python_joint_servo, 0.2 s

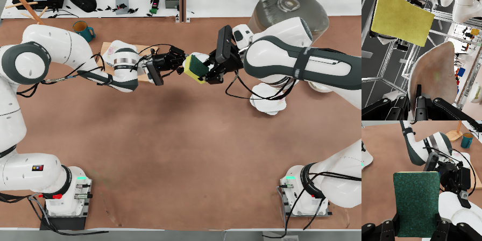R joints 40 -16 6 -139 58 150 -79, 361 -64 353, 11 70 -70, 99 -16 0, 54. L joints 2 49 -39 -106 -100 102 -133, 468 -34 290, -15 -92 37, -38 -30 -88, 10. Camera -92 7 1032, 36 1 -93, 0 -100 -1
right.servo_j([0.706, -0.277, 0.108, -2.422, 1.018, 2.625, -1.380])
right.gripper.move(0.054)
left.servo_j([0.041, 0.862, -0.677, -1.846, -1.739, 1.785, -2.329])
left.gripper.move(0.010)

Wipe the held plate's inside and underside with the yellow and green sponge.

right.servo_j([0.706, -0.278, 0.108, -2.425, 1.018, 2.622, -1.379])
right.gripper.move(0.013)
left.gripper.move(0.000)
